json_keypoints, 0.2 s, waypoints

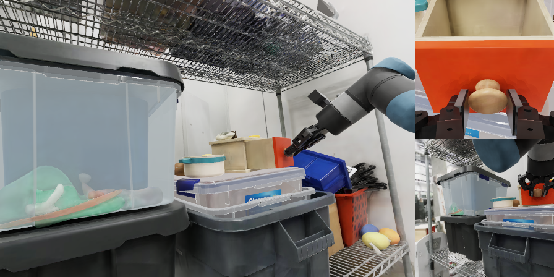R 697 -158 307, 80 28 -53, 33 -94 0, 31. Camera 276 345 287, 88 -47 12, -46 -88 -8
{"arm": {"points": [600.5, -191.9, 370.2, 688.3, -134.3, 306.8, 704.9, -182.0, 306.6]}}

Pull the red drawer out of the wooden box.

{"arm": {"points": [599.5, -190.9, 369.4, 685.9, -127.2, 306.6, 706.9, -189.1, 306.7]}}
